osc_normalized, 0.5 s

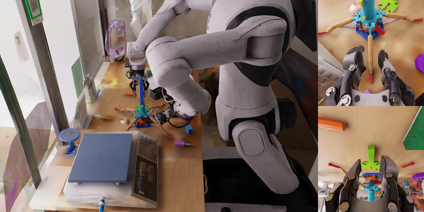R 430 -180 35, -4 22 -97, -98 -20 -1, 39. L 308 59 84, 59 -46 -67, -62 -78 -1, 28. Camera 245 1013 825, 6 -81 -58, -100 -7 0

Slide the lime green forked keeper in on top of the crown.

[0.000, 0.000, 0.000, 0.000, 0.000, 0.000, 0.33, 0.101, -0.067, -0.094, 0.003, -0.003, 0.002, 0.53]
